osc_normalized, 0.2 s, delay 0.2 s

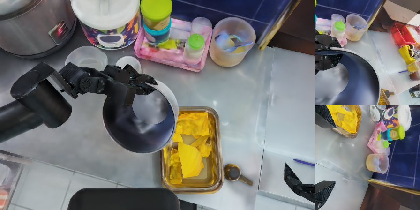R 263 -447 304, 75 29 -60, 37 -93 0, 103. L 438 -8 332, 25 -69 -68, -84 20 -51, 7. Camera 141 -48 1115, 29 2 -96, 8 -100 0

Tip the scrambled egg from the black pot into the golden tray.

[0.000, 0.000, 0.000, 0.000, 0.000, 0.000, -1.00, 0.000, 0.107, -0.147, 0.051, 0.126, 0.001, 1.00]
